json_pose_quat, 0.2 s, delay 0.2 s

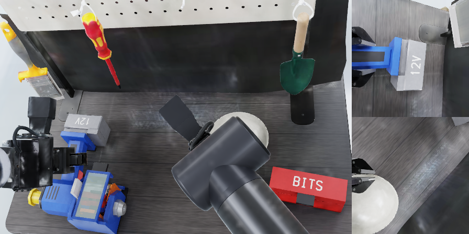R 517 -85 81, 46 14 -88, 64 -74 21, 6. L 515 242 47, 45 3 -89, 6 -100 0, 37. Camera 154 -200 856, 49 23 -84, 12 -97 -19
{"right": {"position": [0.517, -0.085, 0.081], "rotation": [0.019, 0.900, 0.360, 0.247], "gripper": 0.006}, "left": {"position": [0.515, 0.242, 0.047], "rotation": [0.006, -0.972, -0.030, -0.234], "gripper": 0.037}}

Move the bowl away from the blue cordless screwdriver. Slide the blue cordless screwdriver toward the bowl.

{"right": {"position": [0.549, -0.124, 0.088], "rotation": [0.036, 0.923, 0.295, 0.245], "gripper": 0.000}, "left": {"position": [0.525, 0.229, 0.049], "rotation": [-0.006, -0.972, 0.026, -0.234], "gripper": 0.000}}
